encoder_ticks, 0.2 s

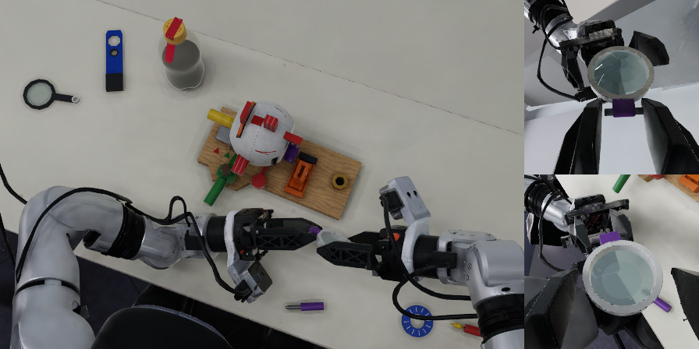R joints -80 -80 83 3 102 55 51, 230 -109 132, -8 83 -55, 45 -46 -77, 66. L joints -60 38 -107 -2 50 34 55, 235 -68 127, 24 -91 33, 54 -15 -82, 28. Camera 84 -55 941, 24 8 -97, 31 -95 0
1140,1140,2997,2087,3207,2675,2629,66,1365,2481,826,2027,2619,2432,2668,28

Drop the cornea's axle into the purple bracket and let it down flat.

1168,1147,2947,2091,3191,2694,2633,61,1365,2481,826,2027,2619,2432,2668,0
